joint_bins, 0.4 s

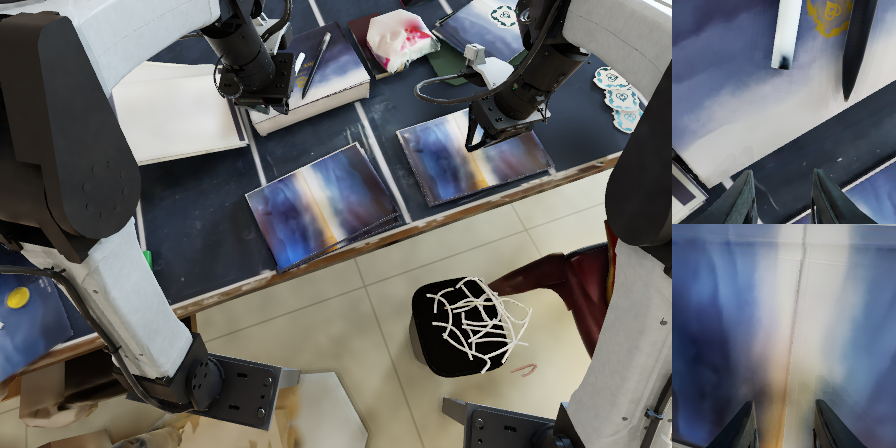R joints 9 134 109 -68 -16 -24, 426 -120 35, -9 27 -96, 52 -81 -28, 29. L joints -2 116 92 -57 2 -4, 421 209 84, 16 -4 -99, 3 -100 4, 29. Camera 58 1 562, 34 15 -93, 17 -98 -9

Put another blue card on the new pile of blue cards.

152 116 109 141 134 149 77 127 91 77 135 128 96 77
